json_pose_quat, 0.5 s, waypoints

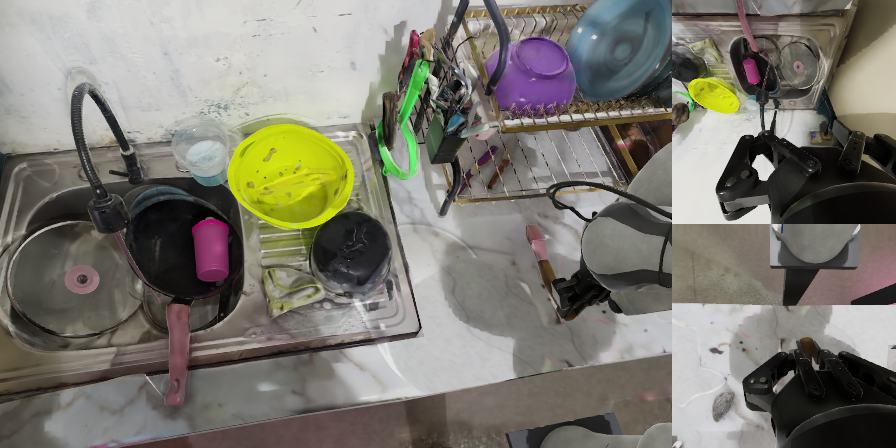R 247 -423 98, -27 4 -96, 1 100 4, 21. L 350 434 400, 49 -3 -87, 1 100 -3, 87. Camera 127 58 794, 43 -14 -89, -17 -98 7
{"right": {"position": [0.247, -0.423, 0.098], "rotation": [0.136, -0.002, -0.990, -0.020], "gripper": 0.021}, "left": {"position": [0.350, 0.434, 0.400], "rotation": [0.254, -0.001, 0.967, -0.014], "gripper": 0.087}}

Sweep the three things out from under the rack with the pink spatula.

{"right": {"position": [0.258, -0.414, 0.034], "rotation": [0.112, 0.013, -0.993, -0.024], "gripper": 0.000}}
